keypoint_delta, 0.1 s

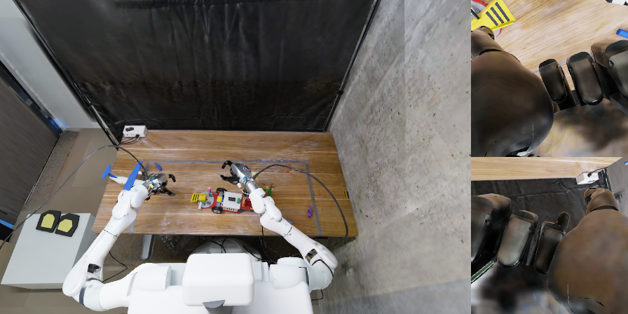R -44 1103 638, -72 63 28, -15 25 -95, 32, tips -29 -140 239, -27 -181 240, -7 -144 142, 13 -146 138, 32 -150 128. L -313 1202 592, 34 94 -4, -16 10 98, 74, tips -42 128 234, -43 215 235, -12 152 144, 5 158 133, 24 162 123. Camera 1373, 2 83 55, 100 -2 0

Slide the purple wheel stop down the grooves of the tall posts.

R524496495506489520494491514t500499500i500501500r500500500l500500500 L500500500499500505500499496t500500500i500499500m500500500
